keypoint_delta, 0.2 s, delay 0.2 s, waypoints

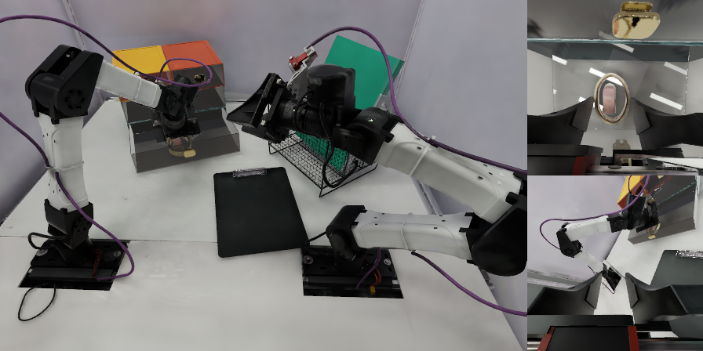R -44 340 567, -79 12 60, 47 74 47, 50. L -275 588 872, -24 69 68, 93 -2 35, 73. Camera 637, 0 65 76, 100 0 0

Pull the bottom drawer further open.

R500500500502503503498495499 L498510498516504502484501492
